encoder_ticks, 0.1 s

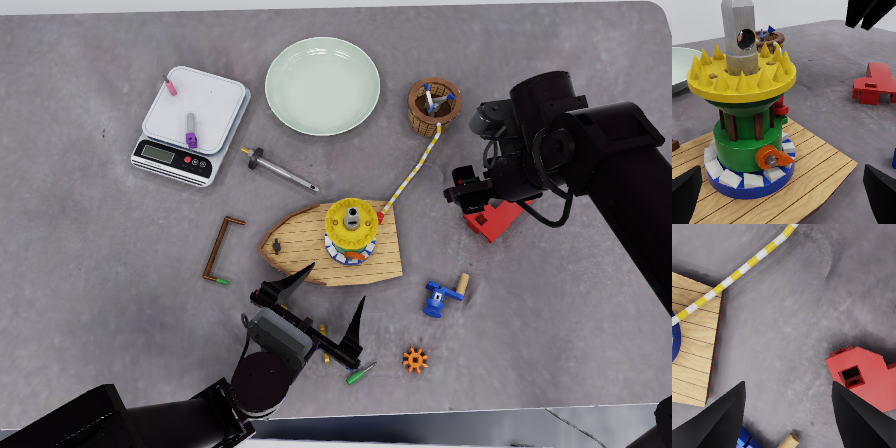R joints 12 110 95 -61 -13 -2, 401 -181 119, 14 27 -95, 29 -93 -22, 48. L joints -55 105 21 73 -22 -2, 278 14 82, 81 -55 -20, -56 -83 0, 84. Camera 148 13 748, 32 0 -95, 0 -100 0
2188,3305,3126,1354,1900,2020,48,1420,3244,2288,2880,1803,2020,84

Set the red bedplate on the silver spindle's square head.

2168,3327,3154,1315,1963,2223,48,1420,3244,2288,2880,1803,2020,84
